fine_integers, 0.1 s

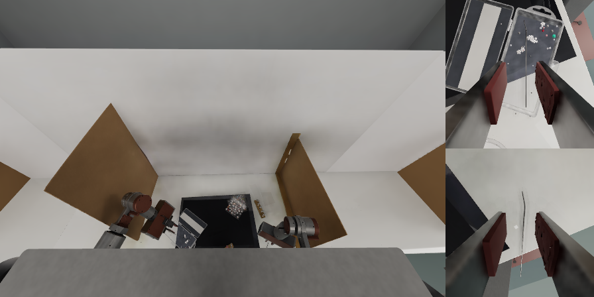R 221 -263 54, 0 0 -100, -45 -89 0, 25. L 271 241 98, -14 -40 -91, -95 32 0, 25. Base. Camera 63 -3 970, 66 -1 -75, -1 -100 1
22074,-26261,5441,-30518,7330,-27,2497,27097,24063,9761,16122,-22442,3593,2513,0,0,0

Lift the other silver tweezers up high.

22039,-26268,5322,-30517,7312,-84,2516,27115,24046,9776,16109,-22453,3600,2552,-4,1,-2
